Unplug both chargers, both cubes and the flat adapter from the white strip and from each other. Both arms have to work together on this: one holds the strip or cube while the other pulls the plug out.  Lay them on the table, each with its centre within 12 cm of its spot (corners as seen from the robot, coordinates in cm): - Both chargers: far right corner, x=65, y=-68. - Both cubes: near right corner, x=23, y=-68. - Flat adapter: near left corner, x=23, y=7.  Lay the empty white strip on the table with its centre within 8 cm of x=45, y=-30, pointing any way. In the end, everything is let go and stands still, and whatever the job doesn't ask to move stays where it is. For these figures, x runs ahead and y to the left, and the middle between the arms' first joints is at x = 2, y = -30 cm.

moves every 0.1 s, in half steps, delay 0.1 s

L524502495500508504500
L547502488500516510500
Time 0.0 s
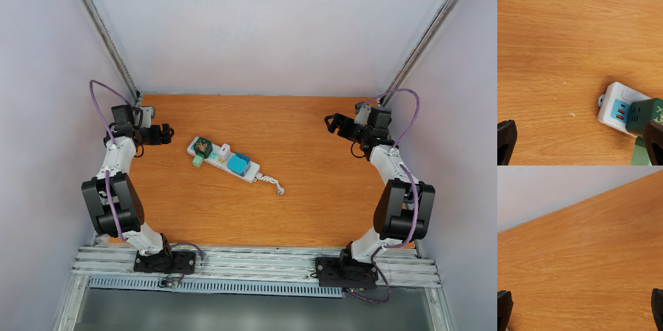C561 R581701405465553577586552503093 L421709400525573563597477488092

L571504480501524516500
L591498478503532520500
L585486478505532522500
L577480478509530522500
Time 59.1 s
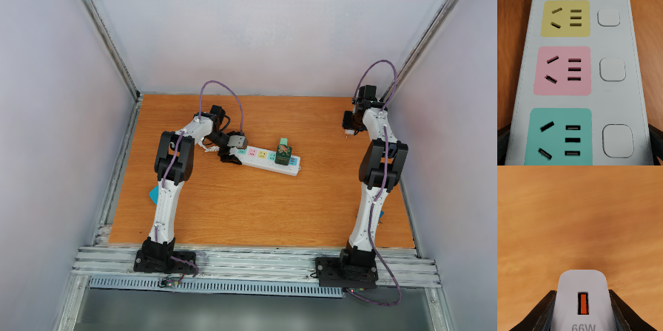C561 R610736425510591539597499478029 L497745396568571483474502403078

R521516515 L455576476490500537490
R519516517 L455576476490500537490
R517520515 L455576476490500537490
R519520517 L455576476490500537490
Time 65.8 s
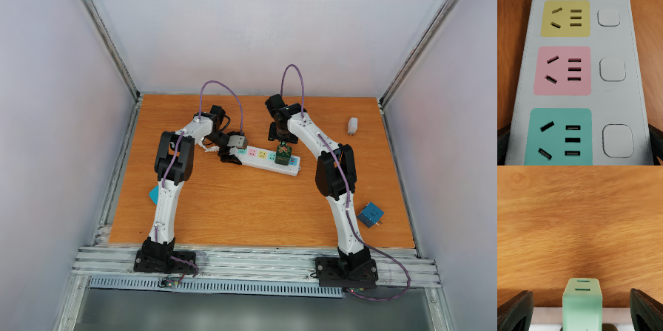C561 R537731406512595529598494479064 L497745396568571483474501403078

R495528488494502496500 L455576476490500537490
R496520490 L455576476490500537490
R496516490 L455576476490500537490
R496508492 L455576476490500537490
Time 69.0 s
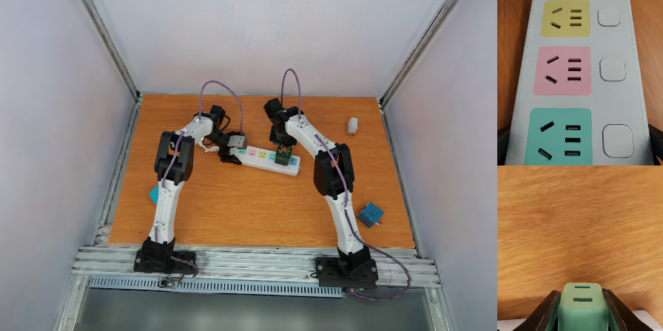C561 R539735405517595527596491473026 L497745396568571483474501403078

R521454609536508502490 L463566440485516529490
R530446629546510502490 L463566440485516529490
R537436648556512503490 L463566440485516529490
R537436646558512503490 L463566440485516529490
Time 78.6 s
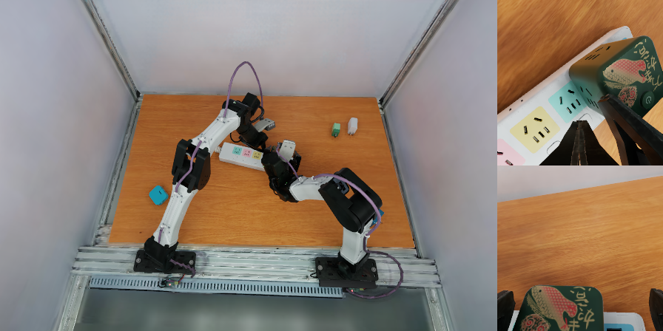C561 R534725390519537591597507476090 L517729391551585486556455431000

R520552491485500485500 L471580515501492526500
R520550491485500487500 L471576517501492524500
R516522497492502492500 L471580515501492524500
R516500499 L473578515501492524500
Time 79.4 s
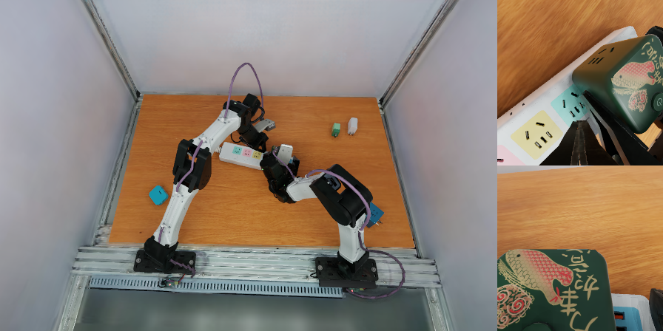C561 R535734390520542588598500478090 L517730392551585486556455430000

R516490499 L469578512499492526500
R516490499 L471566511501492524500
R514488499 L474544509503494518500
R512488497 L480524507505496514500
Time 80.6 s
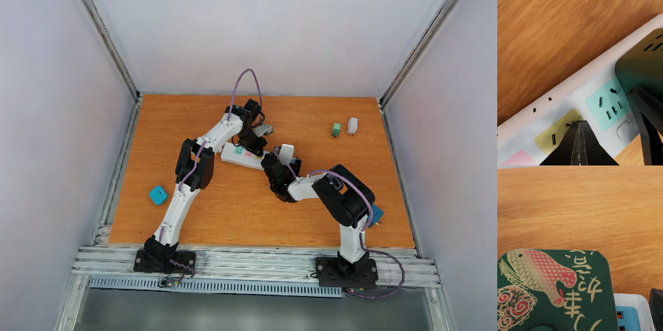C561 R536734389521544587597498477090 L515740393544589487562459433000

R500492502 L492502504
R484490501504502502493 L478528495497500512500
R470488499504502502493 L465556486493500522500
R468488500504502502495 L463558486491500522500
R474488503504502502487 L451582476487498531500
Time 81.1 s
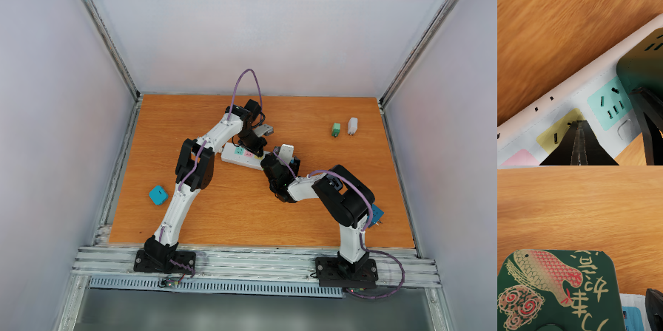C561 R536734389522543587597497477084 L515740393544589487562460433000

R476492505502500504487 L438606469482498539500
R480496505502498504491 L434610467482498541500
R484500505500500504492 L434610467482498541500
R482500505500500504492 L436608469482498539500
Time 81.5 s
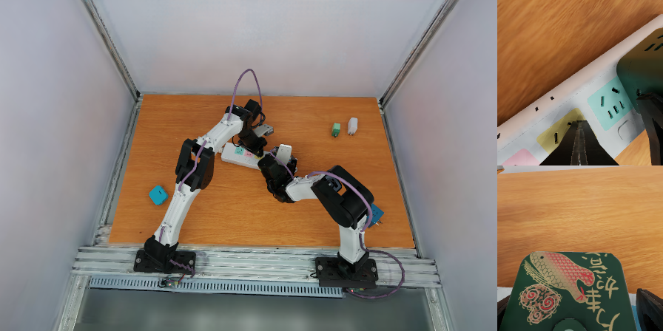C561 R534732389522542588597497477071 L515740393543589487562460433000

R484500505500500502495 L436608469482498539500
R488500505 L436608469482498539500
R488502505 L436608469482498539500
R490502504 L436608469482498539500
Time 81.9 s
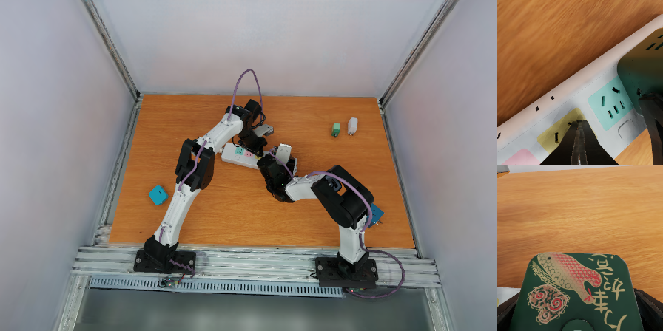C561 R534732389523542588597497476066 L515740392543589487562460433000

R490504504502500502475 L436608469482498539500
R492510502500498502475 L436608469484498539500
R498512500498498500483 L436608469484498539500
R494512500498496502483 L436608469482498539500
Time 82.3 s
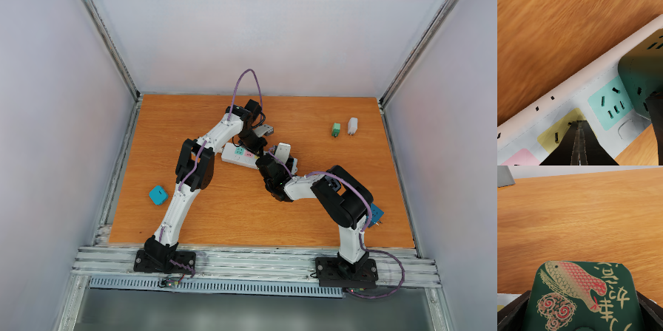C561 R533731390523541588597498475058 L515740392543589487562460433000

R494512500498496502483 L434608469482498539500
R492496502504496504490 L436608469482498539500
R492480506508498508490 L436608469482498539500
R491466510513498511490 L436608469482500539500
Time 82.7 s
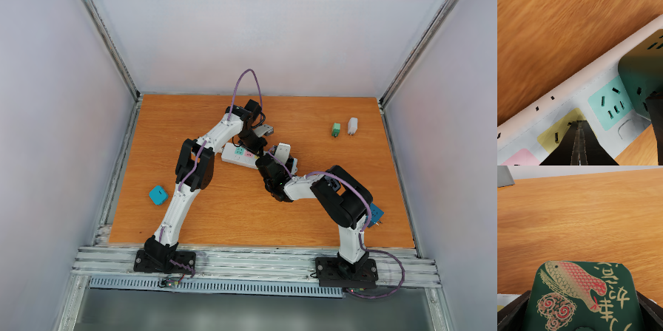C561 R533731390524540588597498475058 L515740392543589487562460433000

R491456512517498513490 L436608469482498539500
R491448514519498515490 L436608469482498539500
R489444515521498517490 L436608469482500539500
R489438517523498517490 L436608469482500539500
R489432519525498519490 L436608469482498539500
R489426521525498519490 L436608469482498539500
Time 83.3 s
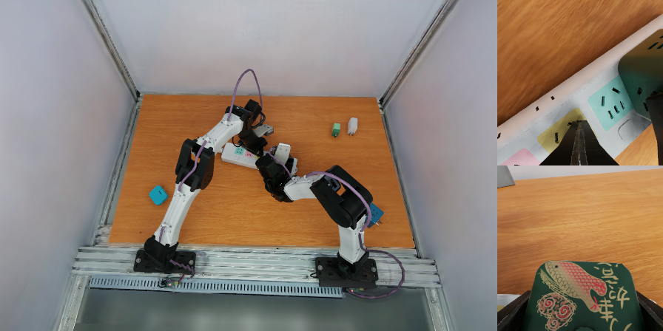C561 R533731390524540589597498475058 L515740392543589487562460433000

R489420521527500521490 L436608469482498539500
R487416523529500523490 L436608469482498539500
R489416523529500523490 L436608469482500539500
R487414523529500523490 L436608469482500539500
R489416523529500523490 L436608469482500539500
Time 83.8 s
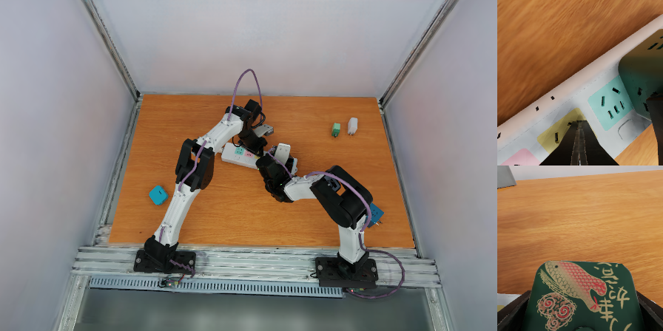C561 R533731390523540589597498475058 L515740392543589487562460433000

R487416523529500523490 L436608469482500539500
R489416523529500523490 L436608469482500539500
R489416523529500523490 L436608469482500539500
R489416523529500523490 L436608469482500539500
R489418523527502523490 L436608469482500539500
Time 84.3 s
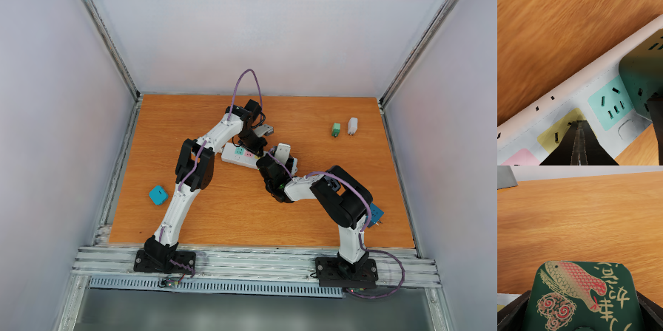C561 R533731390523539589597498476058 L515740393543589487563460433000

R489420521527502523490 L436608469482500539500
R489420521527504523490 L436608469482500539500
R489424519527506523490 L436608469482500539500
R487434517525504521490 L436608467482500539500
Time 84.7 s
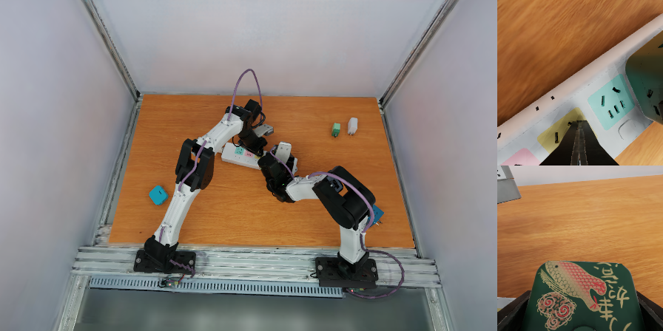C561 R533724391521535591597504476058 L515740393543589487563460433000

R490510504 L436608467482500537500
R496594492475496481490 L436608467482500539500
R499624486465494472490 L436608467482500537500
R499618486465494472490 L438608465482500537500
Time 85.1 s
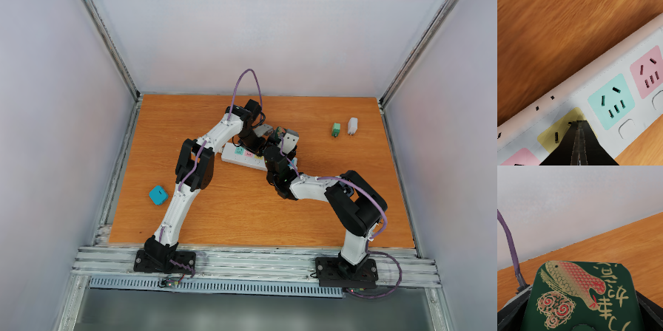C561 R531706395520519596594525476058 L515740393543589488563460433000

R501596486469494476490 L436608467482500539500
R503570486475494481490 L436608465480500539500
R503546488481496487490 L436608465480500539500
R504530490488496491490 L436608467482500537500
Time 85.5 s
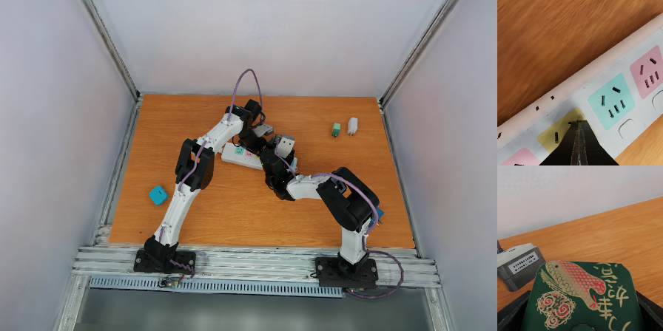C561 R531717394520527594596515475058 L515740393543589488563460433000

R504520492492498494490 L436608467482500539500
R504512496496500496490 L436608467480500539500
R502504498 L438608465482500539500
L436608467482500539500
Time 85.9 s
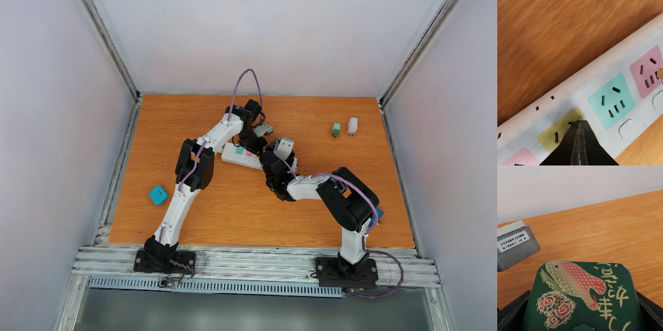C561 R532720393520531593596511476058 L515740393543589488563460433000

L436608467482500539500
R502496502 L436608467482500539500
R516500491490500502490 L440602469482500535500
R529502479478498505490 L442596471484500533500
R542504464464496508490 L451584472485500529500
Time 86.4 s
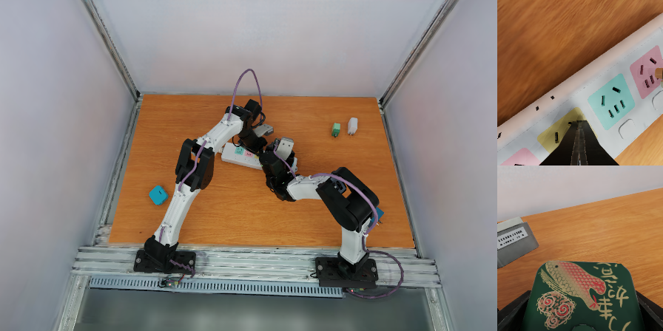C561 R532722392520533592596510476058 L515740393543589488563460433000

R554492457457498512490 L457572476487500525500
R558486455453498514490 L467554480489500521500
R558498449449496513490 L475536485491500514500
R555510445445494513490 L484518491494500508500
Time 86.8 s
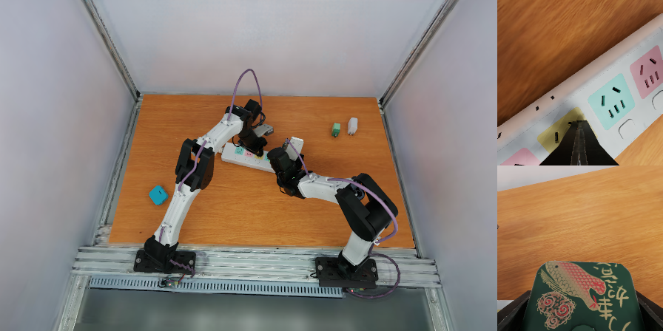C561 R541722387518551584596508474058 L515740393543589488563460433000

R551510443443494513490 L494500496496500502500
R547500446445494515490 L496480496498500500500
R543490448447494517490 L498460496498500498500
R541486448449492517490 L492440492498500498514
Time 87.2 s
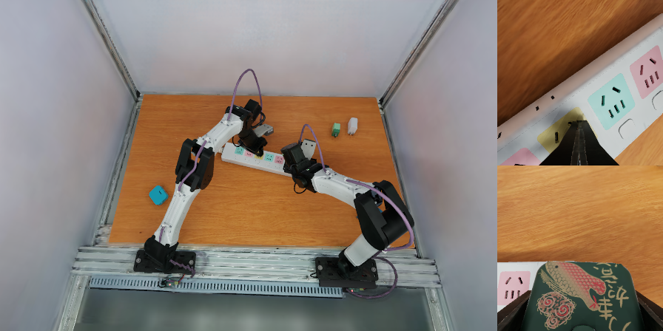C561 R551727379516574566596504472058 L514740393543590488563461433000

R543486446449492517490 L489422489498500498508
R543488444447490515490 L481416477498502496523
R543486442447488515490 L474410467500502494514
R541484442447486515490 L472408463502502494525
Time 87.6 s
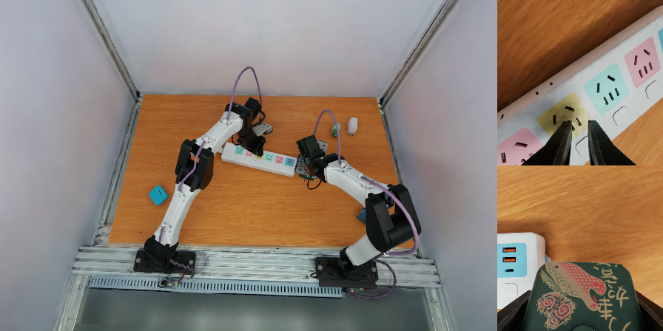C561 R560728372511589544595503470058 L513736391540590486564461434018

R541486440447486515490 L472406463504502492515
R541490436445486515490 L479418475506502492516
R543498434443484513490 L481436479504502492508
R543504430441484513490 L487452489502502492505
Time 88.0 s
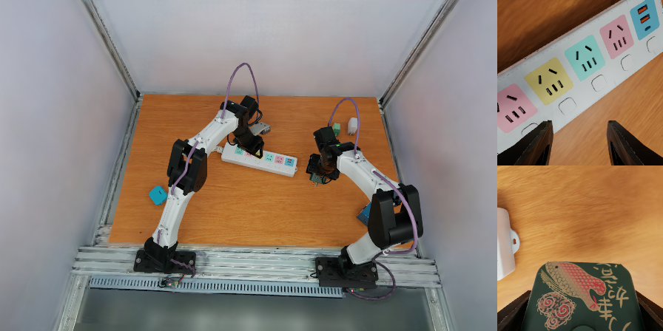C561 R568727366505597523595503470058 L510728386540590486564461434042

R545504428439484515490 L492460492502502492500
R543500428441486515490 L494460496504502492500
R545496430441486517490 L496460496504504492500
R544500426441486517490 L496460496504504492500
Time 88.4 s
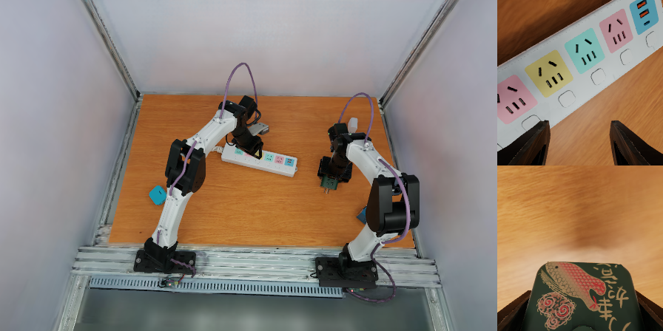C561 R577730360500600497596499472058 L509728386540591486565461434044

R546504422439486517490 L498458496504504492500
R538518426449488517490 L498460496504502492500
R529522437461488514490 L500468494502502494500
R519520447473490513490 L504482494
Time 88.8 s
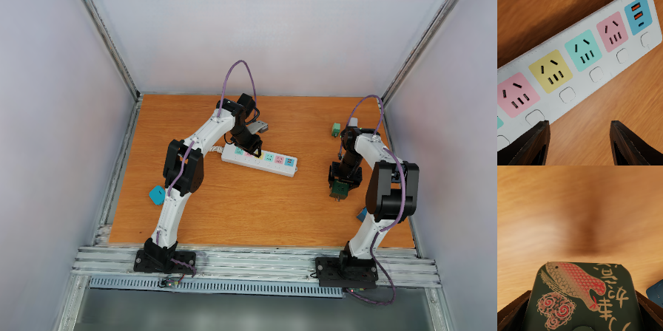C561 R586734353496596474597497474058 L508724386541590488564462433044

R512518453479492511490 L504500492
R506512456480494509490 L504510494
R502514464484494507490 L504510498
R501514472488494507490 L504510500
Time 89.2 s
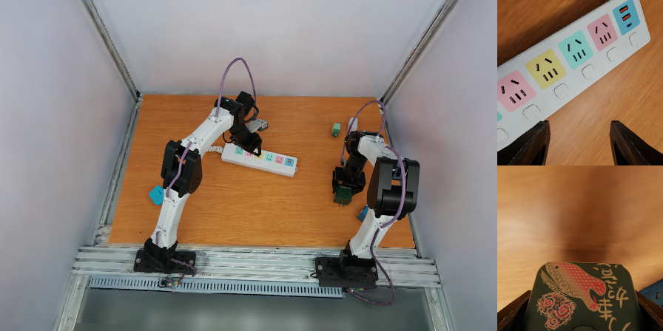C561 R589738349494594467597498476058 L508721385543590488563461433044

R501514472488496507490 L502510500
R503514472488498507490 L502510502
R503514472490498506490 L502510502
R501514474490498506490 L502510502
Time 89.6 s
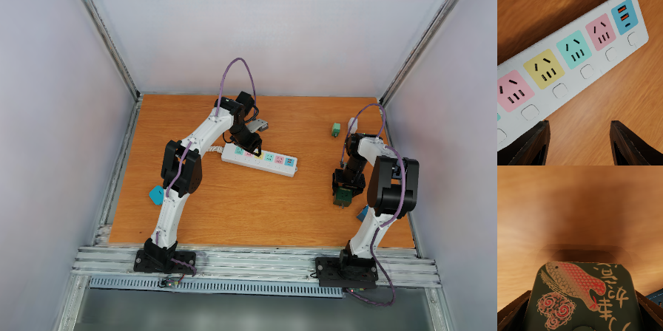C561 R589741348494594467597498477058 L508721385543589487562460433044

R501514474490496504490 L502510502
R499508476490496504490 L502508502
R497502476490498504490 L502504502
R497502476490498504490
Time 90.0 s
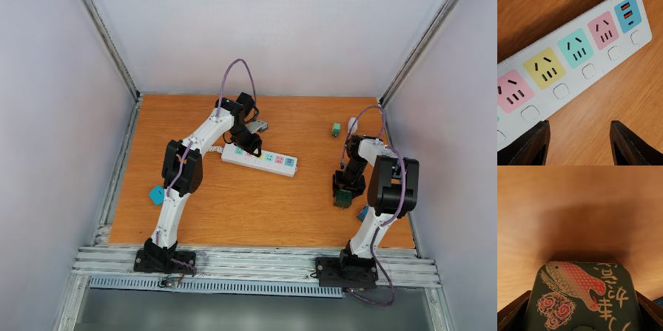C561 R590742348494594467597499477058 L508723385543589486563460433044

R497502476490498504490 L500496502
R497502476490498504490 L500496504
R499502476490498504490 L500496504
R497502476490498504490 L502496502
R497502476490498504490 L502496502
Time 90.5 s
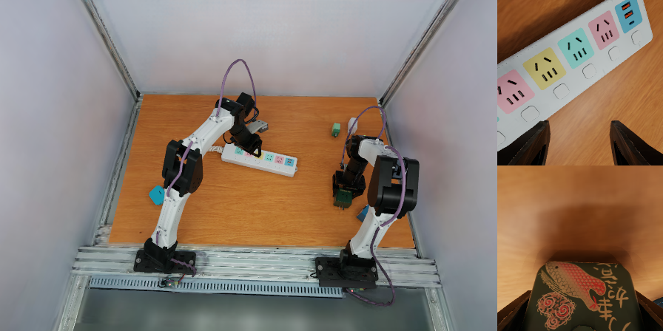C561 R590742348493594467597499477058 L508723385543589486563460433044

R497502478490498502490
R497502478490498502490
R497502478490498502490
R497502478490498502490
R499502480490498502490
R499500484492498502490
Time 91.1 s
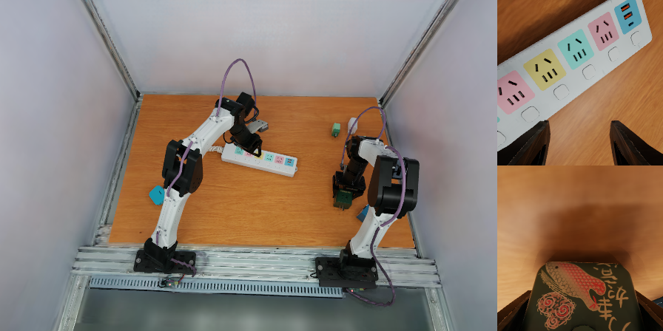C561 R590742347493594466597500478058 L508723385543589487563460433044

R499500484492498502490
R499500486492500502490
R499500486494500500490
R499500488494500500490
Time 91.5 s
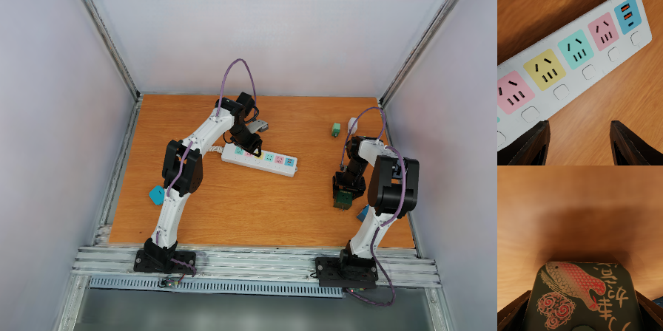C561 R590743346492593465598500478058 L508723385543589487563460433044

R499500488
R499500488
R500500490
R500500494
hold
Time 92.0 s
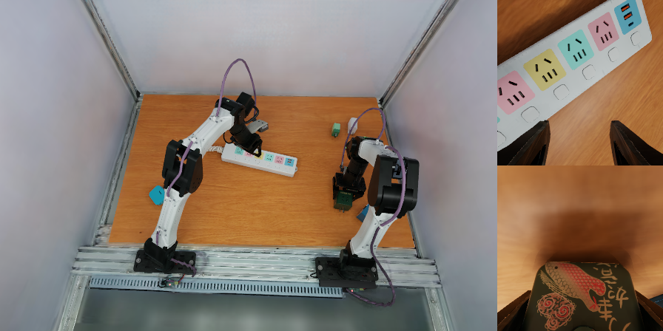C561 R589743345492593463598500478058 L508723385543589487563460433044

hold
hold
hold
R496498506504502502505
R493498512506502504500
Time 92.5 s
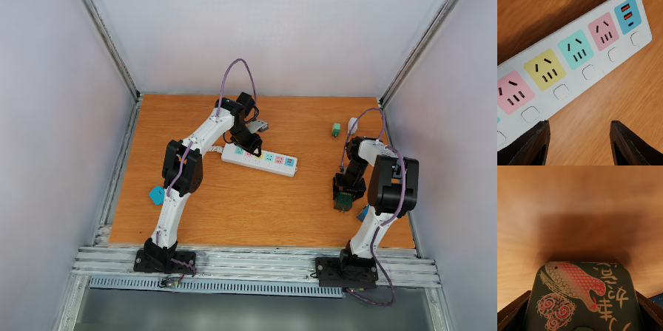C561 R589743345492592463598500478058 L508723385543589487563460433044

R493498512506502504522
R493498512506502504522
R495496512506502504516
R495494518508502504500
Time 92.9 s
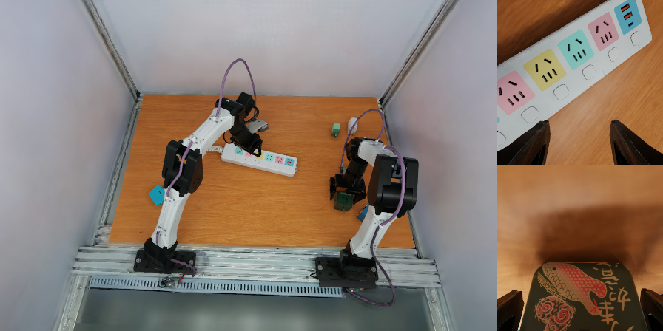C561 R589743344492592461598500478078 L508723385543589487563460433044

R495492518508502502500
R497492518508502502500
R499474520512500499500
R503454522514500497500
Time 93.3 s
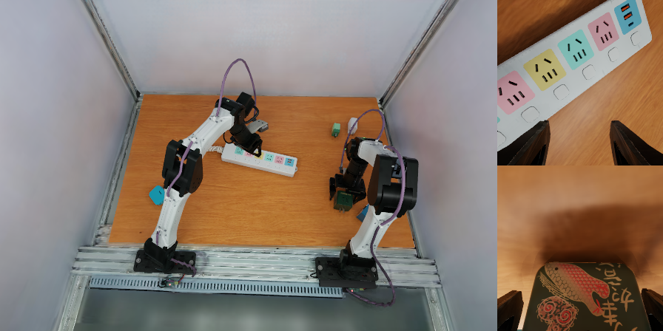C561 R589743344491592461598501478078 L508723385543589487563460433044

R507418526520500495500
R511386527526500493500
R511382521524500491500
R511396511518500491500
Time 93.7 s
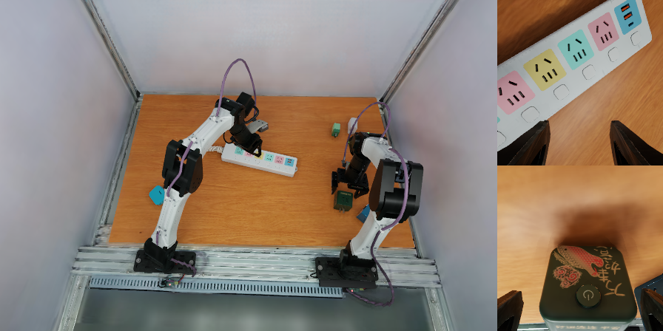C561 R589734348492595470598501478078 L508723385543589487563460433044

R508436500508500494500
R506466494
R506482494
R506484498
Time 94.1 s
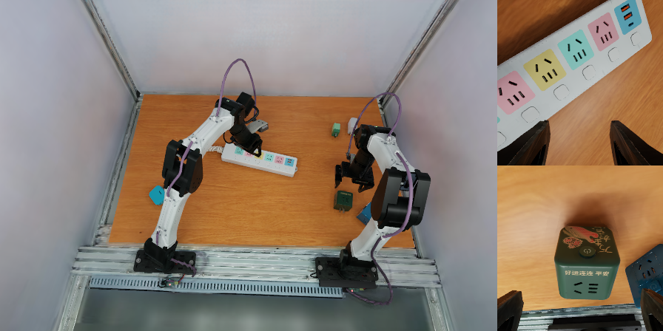C561 R590725349493596475598502478078 L508723385543589487563460433044

R506484502
R508486504504500494500
R506488504504500496500
R504492504
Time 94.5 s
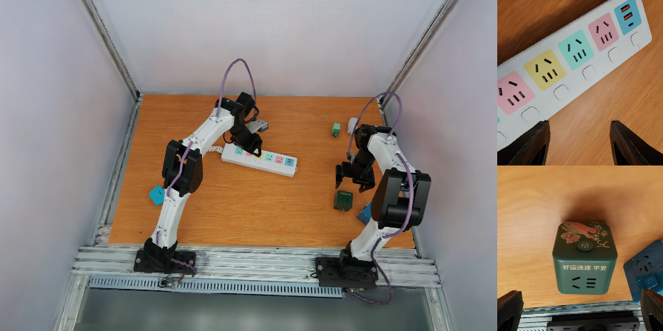C561 R590724348494597475598501478078 L508723385543589487563460433044

R502496502
hold
hold
hold
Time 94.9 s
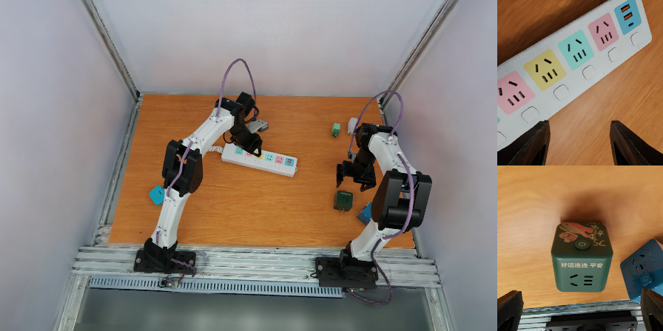C561 R590723349495597476598500478078 L508723385543589487563460433044

hold
hold
hold
hold
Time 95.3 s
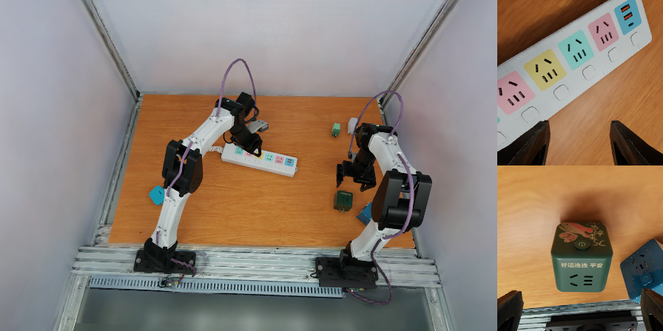C561 R590723349495597476598500478078 L508723385543589487563460433044

hold
hold
hold
hold
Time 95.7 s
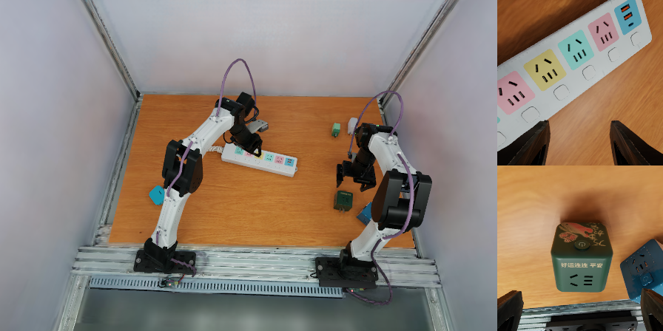C561 R590723349495597476598500478078 L508723385543589487563460433044

hold
hold
hold
hold
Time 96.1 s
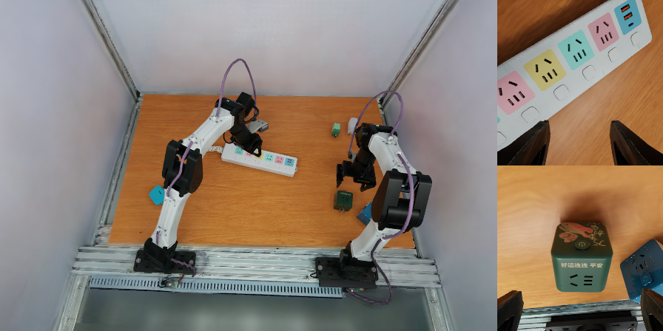C561 R590723349495597476598500478078 L508723385543589487563460433044

done
